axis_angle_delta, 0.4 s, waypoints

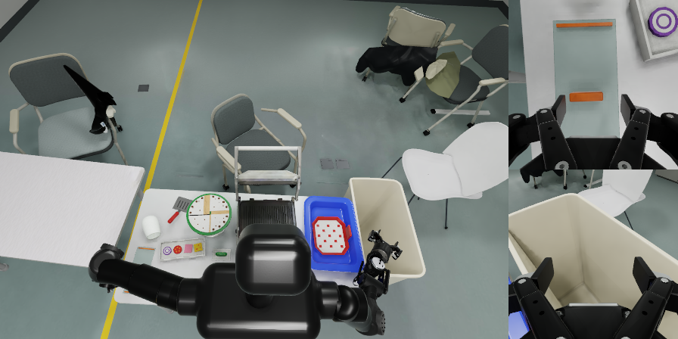R 374 -610 151, 72 -54 -44, -60 -80 -1, 87. L 162 559 55, 32 -3 -95, -5 -100 1, 65. Camera -135 25 1423, 55 2 -84, 7 -100 2

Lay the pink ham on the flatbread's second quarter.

right position: 0.0 0.0 0.0; gripper: 8.7
left position: 2.8 -3.8 0.8; rotation: 0.06 -0.10 -0.99 15.5; gripper: 5.4
